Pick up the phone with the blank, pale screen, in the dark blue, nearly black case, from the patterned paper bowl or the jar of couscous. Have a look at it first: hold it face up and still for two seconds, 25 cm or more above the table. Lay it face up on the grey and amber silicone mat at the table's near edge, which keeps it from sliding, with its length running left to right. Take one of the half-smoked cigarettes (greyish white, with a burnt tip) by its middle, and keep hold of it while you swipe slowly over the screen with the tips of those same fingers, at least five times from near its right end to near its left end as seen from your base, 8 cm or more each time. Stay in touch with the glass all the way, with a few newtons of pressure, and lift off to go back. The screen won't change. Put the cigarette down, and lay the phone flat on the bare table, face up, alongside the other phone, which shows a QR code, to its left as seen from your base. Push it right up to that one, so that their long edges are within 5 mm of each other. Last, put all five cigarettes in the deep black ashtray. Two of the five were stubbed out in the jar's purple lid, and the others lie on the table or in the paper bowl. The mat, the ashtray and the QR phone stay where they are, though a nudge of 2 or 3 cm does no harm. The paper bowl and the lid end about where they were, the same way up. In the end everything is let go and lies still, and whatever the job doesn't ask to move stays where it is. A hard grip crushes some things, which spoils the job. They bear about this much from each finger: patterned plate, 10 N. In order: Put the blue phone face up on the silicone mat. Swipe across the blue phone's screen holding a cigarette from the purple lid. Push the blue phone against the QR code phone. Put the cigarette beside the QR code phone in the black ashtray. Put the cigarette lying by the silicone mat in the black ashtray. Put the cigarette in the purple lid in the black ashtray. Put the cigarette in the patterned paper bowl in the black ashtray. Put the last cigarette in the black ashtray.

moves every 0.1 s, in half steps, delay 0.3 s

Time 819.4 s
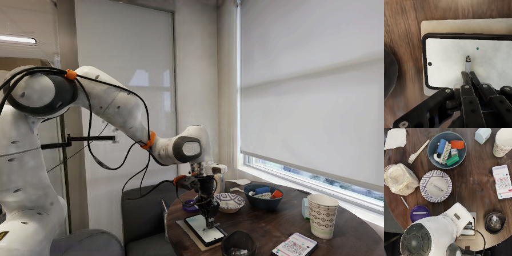C504 R513598409513597481454523586005e411487364

R446508536500502508495
R444508534499502509495
R443508532499502509495
R442508530499504509495
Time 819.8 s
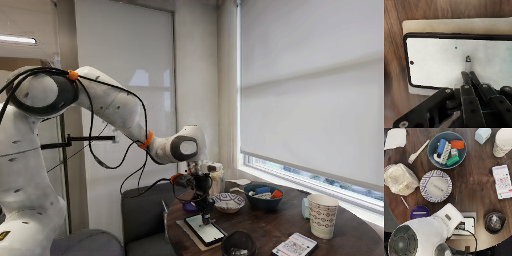C504 R510598415514597482454522586005e410487364

R442508530499504509495
R448492522499504509495
R454476514499502509495
R483468480499502509495
